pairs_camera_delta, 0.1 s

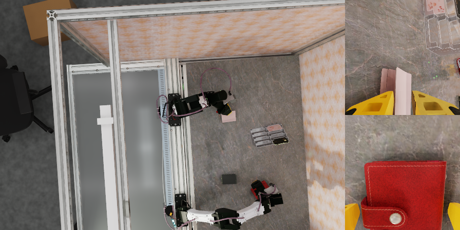R 542 458 1990, 18 -14 97, 57 82 2, 92. L 343 -24 1962, 74 41 53, 17 65 -74, 18. Camera 2000, 2 0 -100

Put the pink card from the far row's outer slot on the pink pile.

R: position x=-4 y=+1 z=-16 rotation rx=-0.3 ry=-0.9 rz=+0.0 grip=+1 | L: position x=+14 y=-4 z=-41 rotation rx=+2.4 ry=-0.4 rz=+1.9
